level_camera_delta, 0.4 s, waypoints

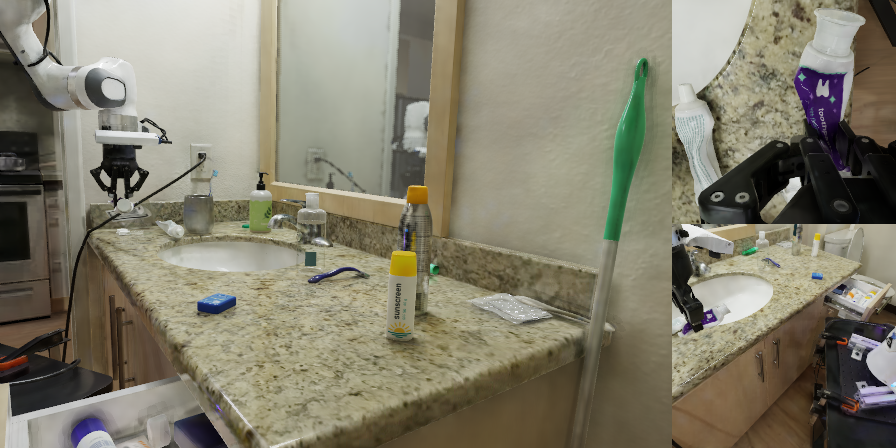R -539 135 1120, -1 100 -1, -86 -1 -52, 22. Camera 235, 0 15 99, 100 -3 0

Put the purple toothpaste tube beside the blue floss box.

R630483394500536499478
